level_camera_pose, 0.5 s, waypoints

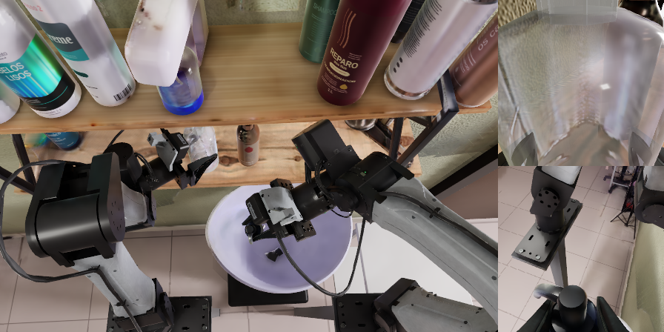R 9 596 126, -79 52 -32, -40 -5 91, 28. L -101 706 335, 79 14 59, 60 -3 -80, 63. Camera 783, 0 93 38, 100 0 0
R502649282421552468460495591028 L475676334579514559560497420063

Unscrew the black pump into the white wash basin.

R502669281432566468453494588000 L472678337576514563564499423022
